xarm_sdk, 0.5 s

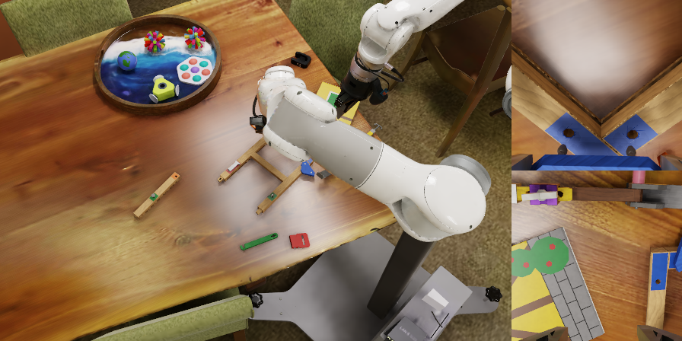R 357 -37 184, 9 15 -98, -4 99 15, 31. L 513 70 54, 19 -18 -97, 68 74 0, 58. Camera -33 693 1204, 36 -36 -86, -71 -70 0
right.set_servo_cartesian([356.7, -36.6, 184.0, 171.4, 5.7, -178.5])
right.set_gripper_position(328)
left.set_servo_cartesian([512.7, 70.2, 54.3, -179.9, 15.2, 137.4])
left.set_gripper_position(609)

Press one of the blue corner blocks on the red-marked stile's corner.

right.set_servo_cartesian([356.7, -36.7, 184.0, 171.3, 5.7, -178.5])
right.set_gripper_position(334)
left.set_servo_cartesian([513.3, 72.3, 51.1, -180.3, 15.1, 137.4])
left.set_gripper_position(545)
